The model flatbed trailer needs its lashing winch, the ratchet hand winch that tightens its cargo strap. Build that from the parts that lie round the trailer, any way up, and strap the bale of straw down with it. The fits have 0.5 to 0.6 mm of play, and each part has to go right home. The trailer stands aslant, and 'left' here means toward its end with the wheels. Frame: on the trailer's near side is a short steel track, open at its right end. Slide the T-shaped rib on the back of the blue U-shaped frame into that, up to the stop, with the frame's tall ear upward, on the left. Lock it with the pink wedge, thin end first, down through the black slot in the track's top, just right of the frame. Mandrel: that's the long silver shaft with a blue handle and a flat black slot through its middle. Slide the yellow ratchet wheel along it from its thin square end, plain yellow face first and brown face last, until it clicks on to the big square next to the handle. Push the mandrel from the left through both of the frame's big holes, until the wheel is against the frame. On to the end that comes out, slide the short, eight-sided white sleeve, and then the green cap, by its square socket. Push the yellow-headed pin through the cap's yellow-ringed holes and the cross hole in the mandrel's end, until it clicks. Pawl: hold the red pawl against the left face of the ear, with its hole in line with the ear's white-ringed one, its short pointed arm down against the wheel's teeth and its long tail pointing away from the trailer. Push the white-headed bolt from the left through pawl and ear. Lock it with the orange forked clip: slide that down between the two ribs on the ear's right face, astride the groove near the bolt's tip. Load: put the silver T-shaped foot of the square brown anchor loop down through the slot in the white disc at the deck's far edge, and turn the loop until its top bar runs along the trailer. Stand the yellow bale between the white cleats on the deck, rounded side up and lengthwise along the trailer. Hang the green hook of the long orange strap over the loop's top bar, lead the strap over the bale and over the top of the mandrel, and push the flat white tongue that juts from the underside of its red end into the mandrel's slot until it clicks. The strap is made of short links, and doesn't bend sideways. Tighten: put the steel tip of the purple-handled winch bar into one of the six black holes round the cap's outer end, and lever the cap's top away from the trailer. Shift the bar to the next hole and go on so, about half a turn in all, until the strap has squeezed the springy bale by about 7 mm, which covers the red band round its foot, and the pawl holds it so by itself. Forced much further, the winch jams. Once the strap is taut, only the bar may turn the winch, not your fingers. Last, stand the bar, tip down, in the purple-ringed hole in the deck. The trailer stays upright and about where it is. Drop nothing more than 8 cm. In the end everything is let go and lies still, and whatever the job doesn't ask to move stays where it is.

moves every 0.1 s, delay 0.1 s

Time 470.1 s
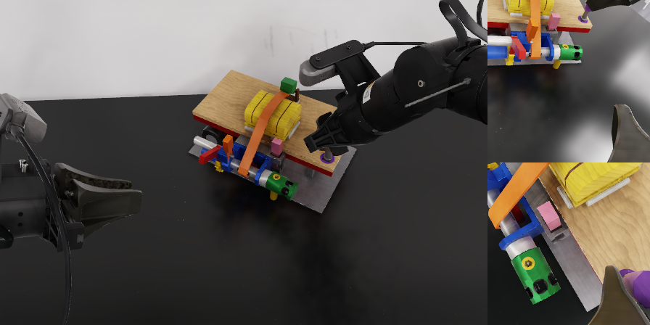C551 R530610350475587543587501549032 L471587311577550540560464429022

R511473484
R514471481499502500500
R519475473
R523481466
